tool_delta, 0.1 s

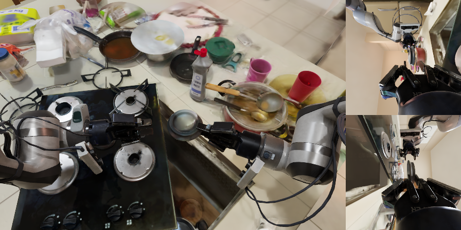R 81 565 322, -93 1 38, -1 -100 1, 20. L -70 558 324, 99 0 13, 0 100 -1, 50. Camera 748, 0 84 55, 100 0 0

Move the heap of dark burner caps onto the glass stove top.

R501504498499500499480 L500500500500500500499
